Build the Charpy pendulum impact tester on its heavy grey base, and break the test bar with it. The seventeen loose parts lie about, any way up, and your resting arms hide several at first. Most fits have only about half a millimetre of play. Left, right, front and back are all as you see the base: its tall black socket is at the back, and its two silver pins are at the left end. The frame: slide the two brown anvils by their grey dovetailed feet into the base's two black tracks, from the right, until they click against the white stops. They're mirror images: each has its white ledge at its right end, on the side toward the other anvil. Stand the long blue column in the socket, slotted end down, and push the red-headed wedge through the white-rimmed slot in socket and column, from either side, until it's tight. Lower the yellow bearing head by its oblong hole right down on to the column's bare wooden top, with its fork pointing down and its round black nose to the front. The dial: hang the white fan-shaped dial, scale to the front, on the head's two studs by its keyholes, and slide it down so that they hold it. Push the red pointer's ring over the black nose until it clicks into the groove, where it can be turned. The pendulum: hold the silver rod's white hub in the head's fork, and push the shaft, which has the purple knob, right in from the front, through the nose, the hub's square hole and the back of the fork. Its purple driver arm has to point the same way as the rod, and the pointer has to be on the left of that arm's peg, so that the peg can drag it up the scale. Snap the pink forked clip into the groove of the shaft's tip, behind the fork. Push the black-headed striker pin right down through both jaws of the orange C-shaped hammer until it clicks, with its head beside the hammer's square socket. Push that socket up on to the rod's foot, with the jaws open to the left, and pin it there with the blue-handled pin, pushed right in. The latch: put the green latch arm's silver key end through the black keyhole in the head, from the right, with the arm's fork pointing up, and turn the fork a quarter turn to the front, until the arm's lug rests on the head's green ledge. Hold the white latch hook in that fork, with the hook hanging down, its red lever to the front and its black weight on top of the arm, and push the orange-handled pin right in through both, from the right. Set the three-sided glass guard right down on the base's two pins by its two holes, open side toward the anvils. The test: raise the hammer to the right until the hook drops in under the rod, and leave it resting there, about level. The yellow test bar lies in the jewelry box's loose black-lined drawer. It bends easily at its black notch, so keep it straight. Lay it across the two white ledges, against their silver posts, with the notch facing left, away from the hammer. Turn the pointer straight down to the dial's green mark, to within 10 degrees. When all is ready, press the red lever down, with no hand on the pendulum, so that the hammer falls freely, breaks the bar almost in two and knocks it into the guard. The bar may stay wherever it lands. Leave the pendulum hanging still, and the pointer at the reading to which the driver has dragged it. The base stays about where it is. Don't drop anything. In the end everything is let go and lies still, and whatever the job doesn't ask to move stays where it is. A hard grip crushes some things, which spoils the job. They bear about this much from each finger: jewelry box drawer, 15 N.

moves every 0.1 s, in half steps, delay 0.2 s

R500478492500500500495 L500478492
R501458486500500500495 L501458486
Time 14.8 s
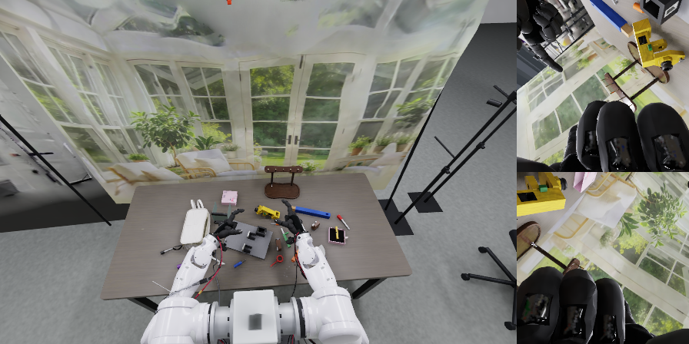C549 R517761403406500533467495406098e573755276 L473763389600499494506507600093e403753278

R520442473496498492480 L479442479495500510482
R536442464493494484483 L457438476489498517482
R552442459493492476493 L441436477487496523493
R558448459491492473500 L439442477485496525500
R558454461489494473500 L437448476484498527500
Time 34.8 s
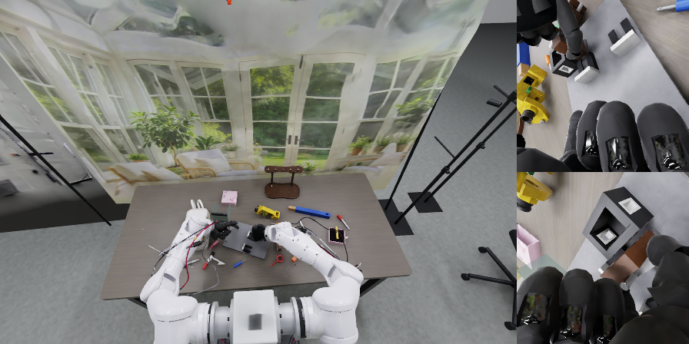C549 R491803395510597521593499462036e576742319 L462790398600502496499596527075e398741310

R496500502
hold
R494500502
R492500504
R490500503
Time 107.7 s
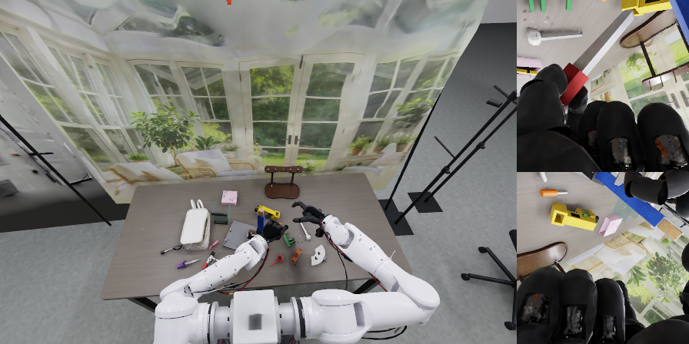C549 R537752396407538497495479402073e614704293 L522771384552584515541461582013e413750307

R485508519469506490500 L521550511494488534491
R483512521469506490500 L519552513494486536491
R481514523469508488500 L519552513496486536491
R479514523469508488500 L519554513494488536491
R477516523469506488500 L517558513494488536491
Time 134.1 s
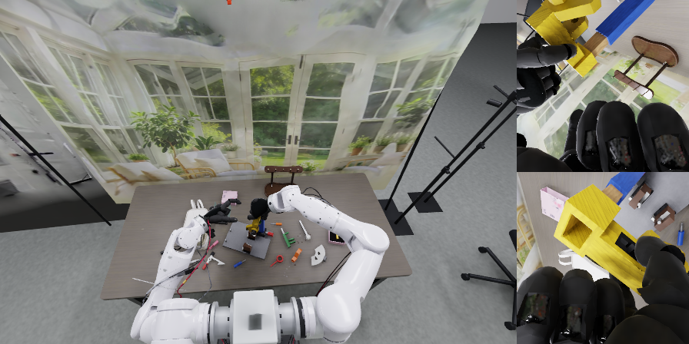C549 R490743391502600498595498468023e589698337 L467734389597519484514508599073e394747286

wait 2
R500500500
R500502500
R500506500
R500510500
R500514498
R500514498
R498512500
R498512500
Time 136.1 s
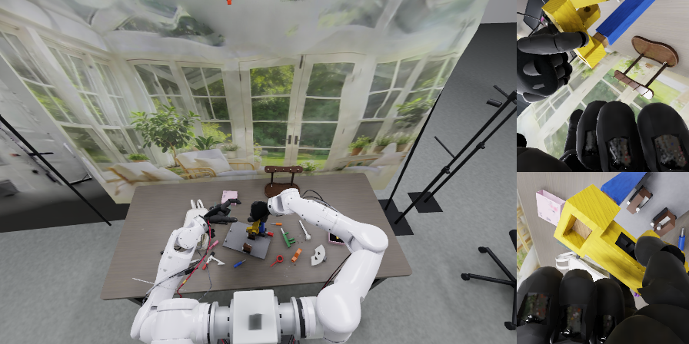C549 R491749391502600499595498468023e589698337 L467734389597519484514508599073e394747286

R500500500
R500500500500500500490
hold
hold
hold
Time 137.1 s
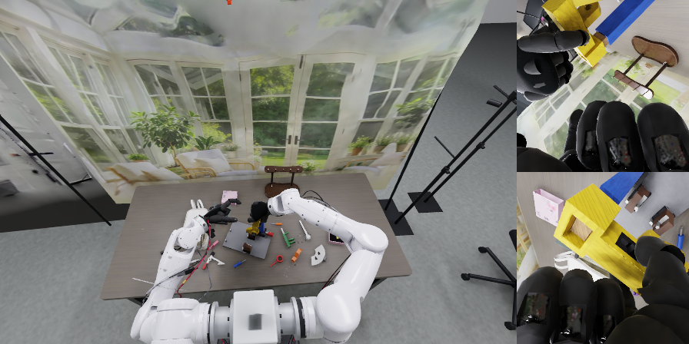C549 R491750391501600497595498468023e589699337 L467734389597519484514508599073e394747286

R498496500
R498496500
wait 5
R500504498
R500508498
R500512498
R500514498502500498490
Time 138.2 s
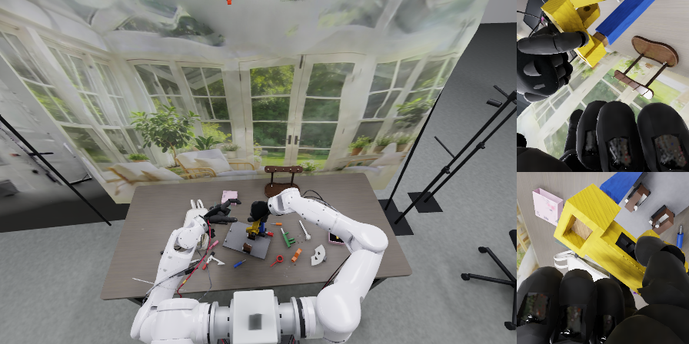C549 R490749391501600497595498468023e589699337 L467734389597519484514508599073e394747286

R502516498
R500514498
R502514498
R500512498
R502510498
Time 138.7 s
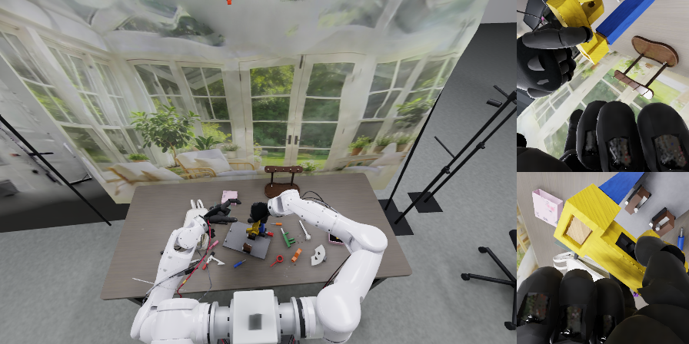C549 R490751391501600498595498469023e589699337 L467734389597519484514508599073e394747286

R502510500
R500510500
R500510498
R500510498e500492500
R502510498e500492500
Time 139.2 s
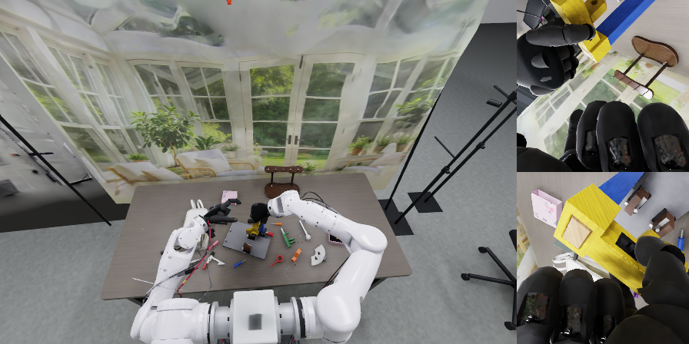C549 R490753391501600498595498468023e589700337 L467734389597519484514508599073e394747286

R500500500
hold
hold
hold
hold
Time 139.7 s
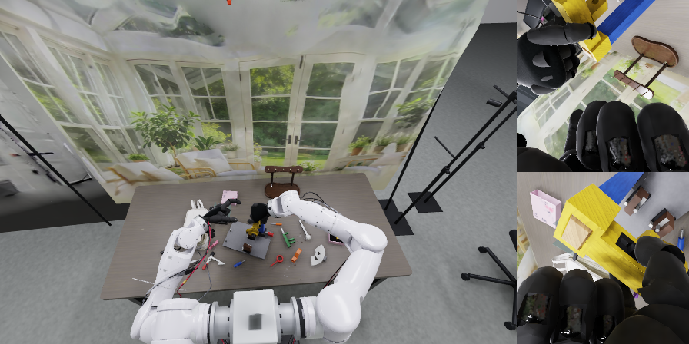C549 R490753391501600498595498468023e589699338 L467734389597519484514508599073e394747286

R500502500500500500519
R500502500500500500519
R500502500500500500516
hold
hold
hold
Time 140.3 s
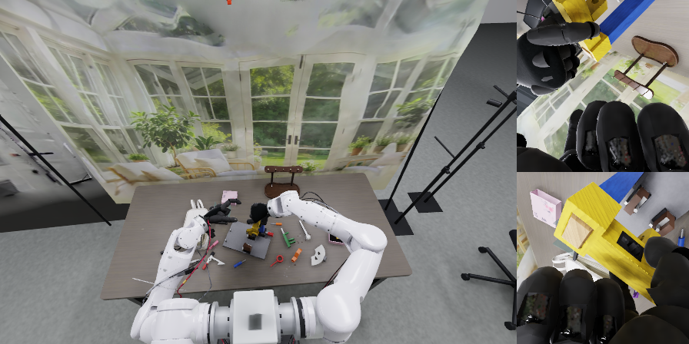C549 R490753391501600498595498468035e589699338 L467734389597519484514508599073e394747286

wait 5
R500476500
R500454500
R514434499502502500513
R530428494504504496513
R553444487504506494507
R561460479504508492500
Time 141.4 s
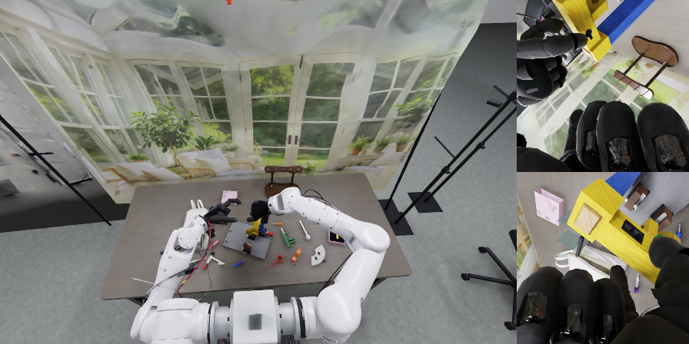C549 R492745390502600497594497467044e590696337 L467734389597519484514508599073e394747286

R549480485502506494500
R549488483502506494500
R561494477502508492500
R551496483502508494500
R549506483502508494500
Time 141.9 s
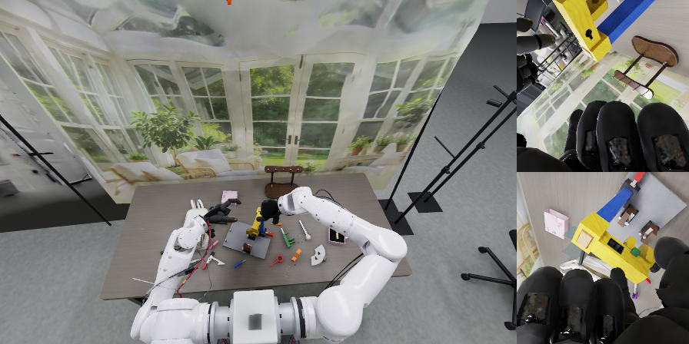C549 R505739386507600499592493462047e599691329 L467734389597519484514508599073e394747286

R557516477502508492500
R549514483502506494500
R547522481500506496500
R553530477500508494500
R545526481500508494500
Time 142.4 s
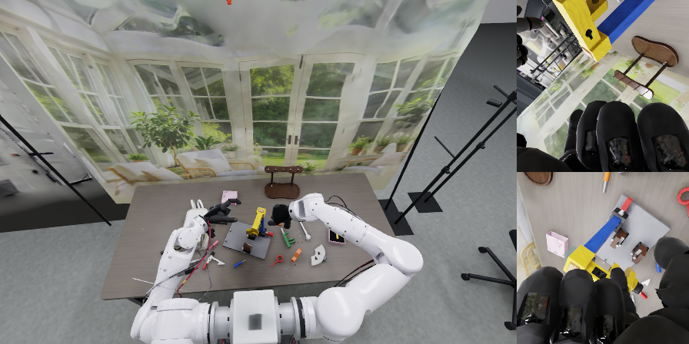C549 R517741382513599500589489456047e606691319 L467734389597519484514508599073e394747286

R543528482500506494500
R549536481500506494500
R541532482500506496500
R539534480500506496500
R545542479500508494500
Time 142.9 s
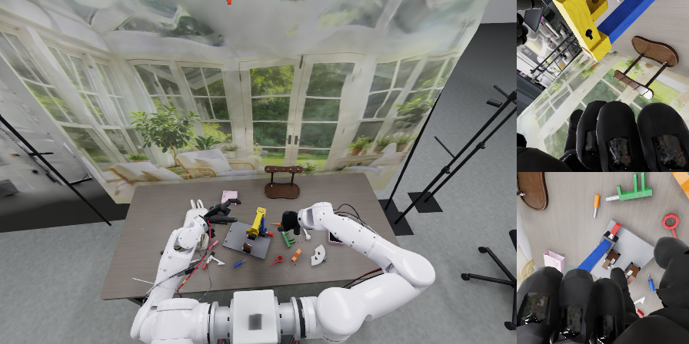C549 R528748378517598501586485451047e611691310 L467734389597519484514508599073e394747286

R539536482498506496500
R537538482498506496500
R543546482500506494500
R535540482498504496500
R533542482498504496500
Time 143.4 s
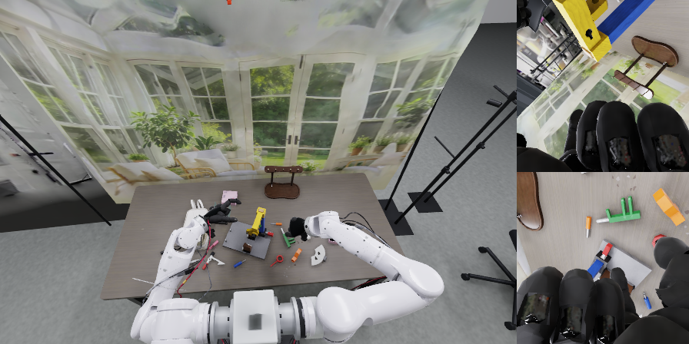C549 R539757375522598501582482445047e614692301 L467734389597519484514508599073e394747286

R539548484500506496500
R533542482498506496500
R531544482500506496500
R535552484502506496500
R529546482498504496500
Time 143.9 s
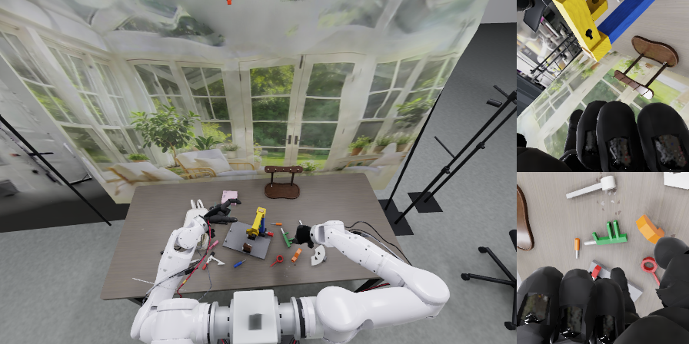C549 R547767371525597500579479442047e615692295 L467734389597519484514508599073e394747286

R529548486496504496500
R533554488500506496500
R529548486
R527550483498504498500
R531556488500504498500
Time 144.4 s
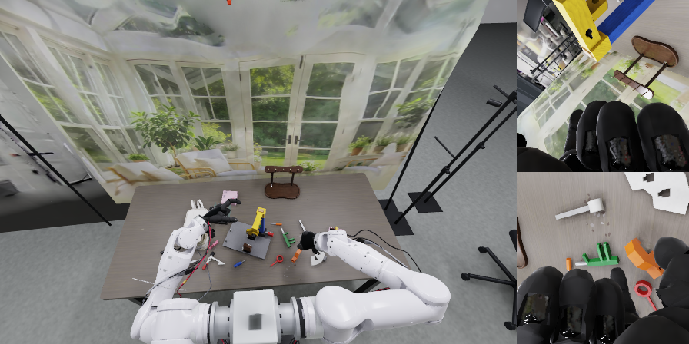C549 R555780369529596500576478439047e616693293 L467734389597519484514508599073e394747286

R525550485
R521548487498504496500
R521548491
R523548487498504496500
R515528491
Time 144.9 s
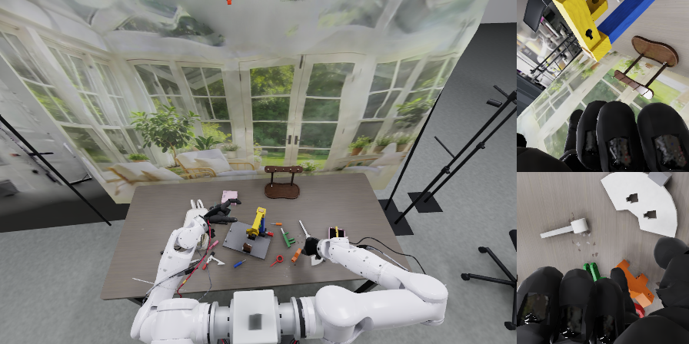C549 R561791367531595500573477436047e615694293 L467734389597519484514508599073e394747286

R508524492
R510524497
R510526495
R508520494500502498500
R506516496
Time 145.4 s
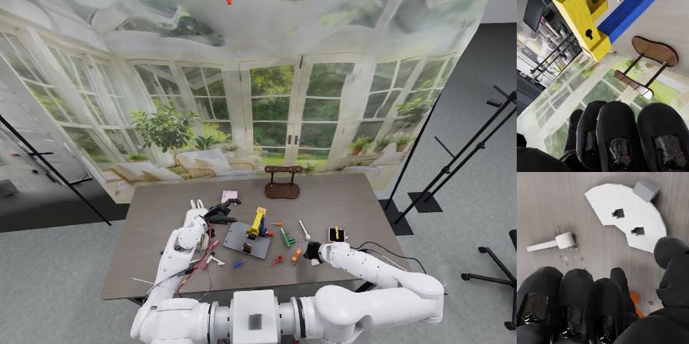C549 R565799365532595499572475435047e615695294 L467734389597519484514508599073e394747286

R506514496
R506514496
R506514496
R504512496500502498500
R502506498
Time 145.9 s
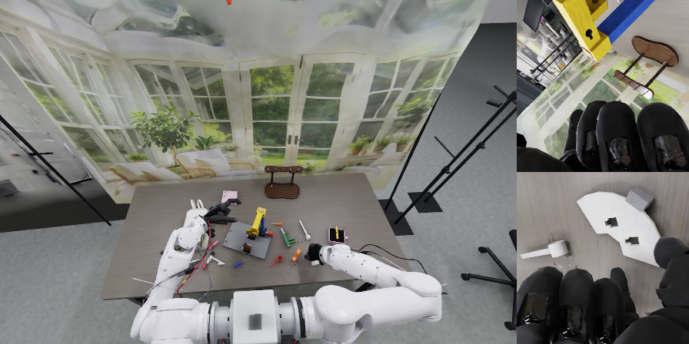C549 R567803364533594499571475434047e615696295 L467734389597519484514508599073e394747286

hold
hold
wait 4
R506494498499512510494
R514486497501524520494
R524484497503530522500
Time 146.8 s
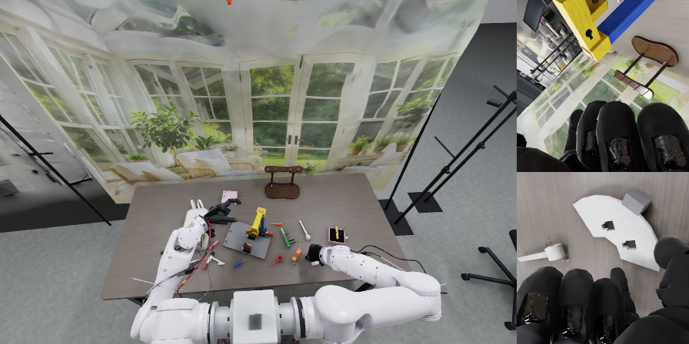C549 R567804364532595498570475433047e615696295 L467734389597519484514508599073e394747286

R526484497503530522500
R526488495503530522500
R526492493503532522500
R527496491503530522500
R524496493503530522500
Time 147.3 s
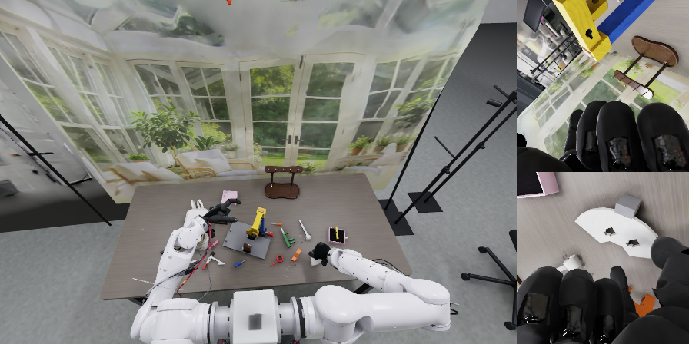C549 R570800363513599495556489418044e616693289 L467734389597519484514508599073e394747286

R526500493501530522500
R524500493501530522500
R526502493503530520500
R524504493503530522500
R525508491501530522500
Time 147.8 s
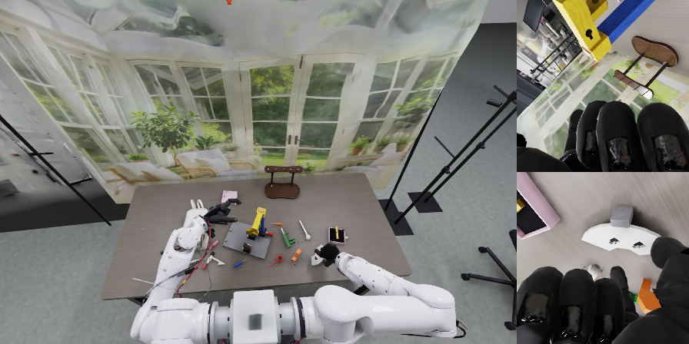C549 R575799362488599498531501405044e616691285 L467734389597519484514508599073e394747286

R527508491501530520500
R525508491503530522500
R523510491503528522500
R521514491501528522500
R520514493501528522500
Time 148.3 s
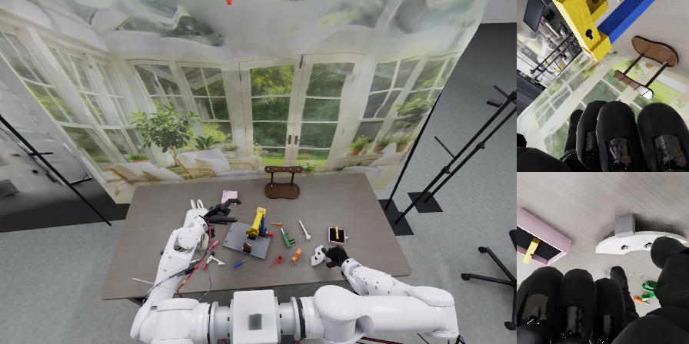C549 R580800361468595506503507400044e616691284 L467734389597519484514508599073e394747286

R520516493501528522500
R519516491501528522500
R517518491503528522500
R518520493503528522500
R516524493501526520500
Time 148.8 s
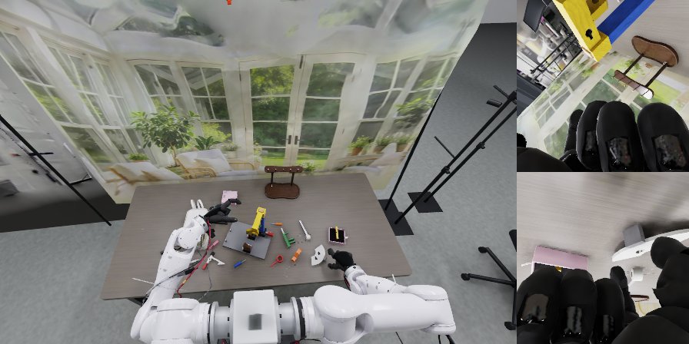C549 R585802360453587517478507403044e616693287 L467734389597519484514508599073e394747286

R514524493501522516500
R508520492501518514500
R504512496500508508500
R504510498500508506500
R510510499502512508500
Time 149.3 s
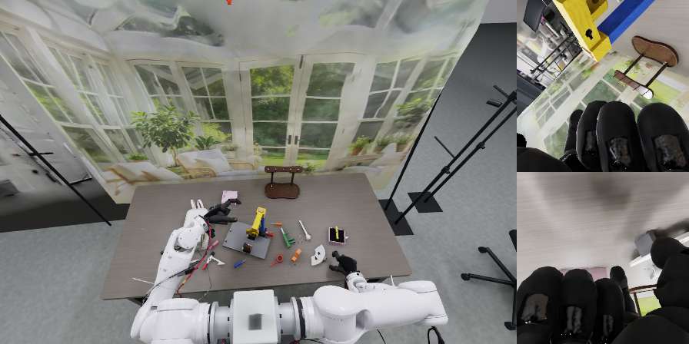C549 R589807359444577530456503410044e615698291 L467734389597519484514508599073e394747286

R508512496501512510500
R510514497501512510500
R506510498502510508500
R502506498
hold
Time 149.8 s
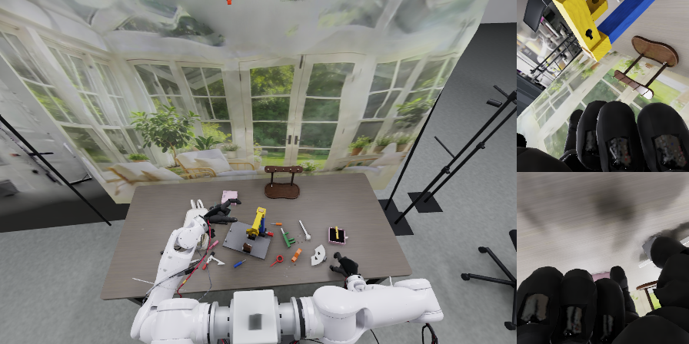C549 R590809359441572537447500415044e614701293 L467734389597519484514508599073e394747286

hold
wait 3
R496502504
R492502506
R488504507
R485502509
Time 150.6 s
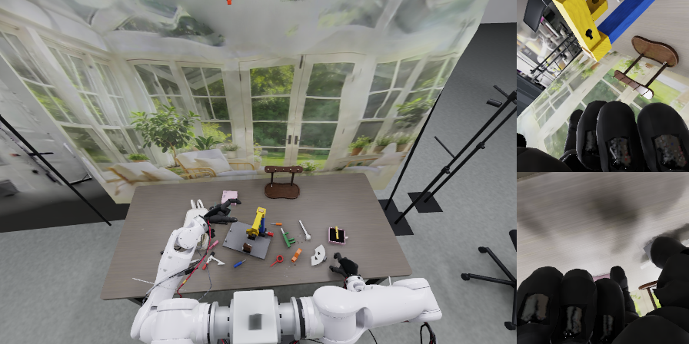C549 R590810359441572538446500416044e614702294 L467734389597519484514508599073e394747286

R487502509
R487500509
R487502511
R485502511
R485502511
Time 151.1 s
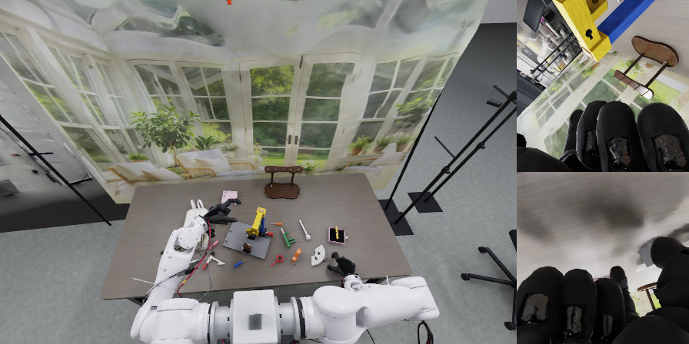C549 R588811360441572537446499416044e614704295 L467734389597519484514508599073e394747286

R489500509
R487500509
R485500511
R483502513
R489500509
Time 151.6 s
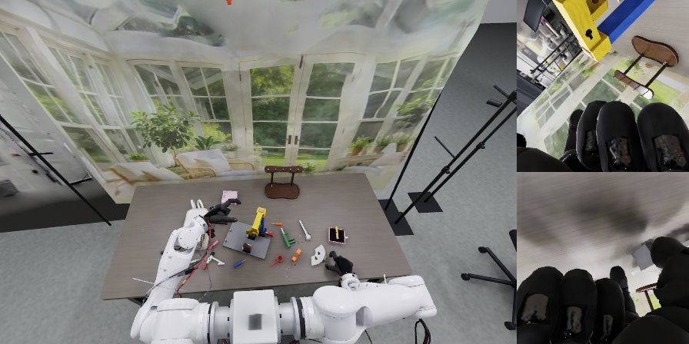C549 R585812362441572537446500416044e613705297 L467734389597519484514508599073e394747286

R489500509
R489502509
R485502511
R489500509
R494500508500500500487
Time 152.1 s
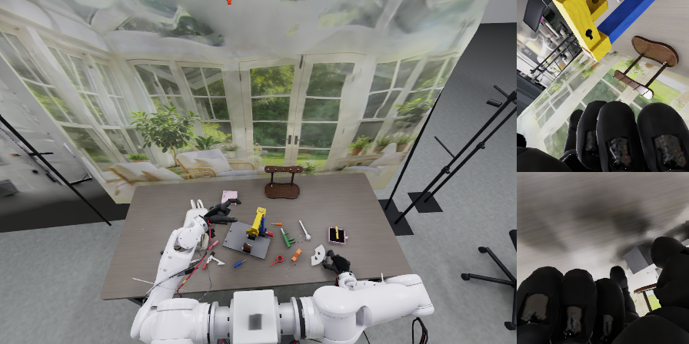C549 R582813363441572537446499416044e612706298 L467734389597519484514508599073e394747286

R494500508500500500487
R492500508
R492500508
R496498506
R498498504
